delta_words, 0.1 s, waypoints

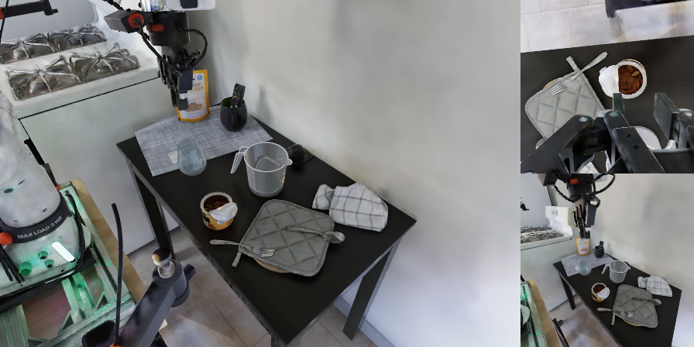R -171 335 606, 2 97 -25, -56 22 80, 28. Camera 691, 0 66 75, 100 1 0

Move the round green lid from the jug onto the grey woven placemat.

R right 35 down 37 away 18 tipaway 2 cw 9 tipright 1 open 1
